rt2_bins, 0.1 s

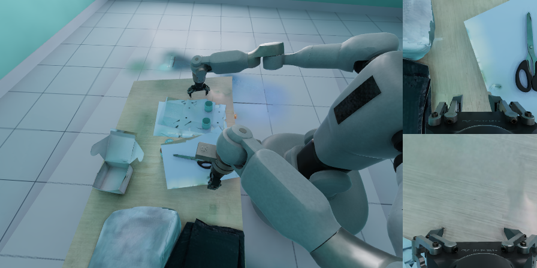R 655 -421 2, 7 -21 -98, -93 -36 1, 99. L 491 215 188, 18 0 -98, -2 -100 0, 43. Camera 484 463 877, 9 -56 -83, -99 -17 0

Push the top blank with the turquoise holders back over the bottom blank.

0 130 133 128 128 128 128 7 128 128 128 128 128 128 147
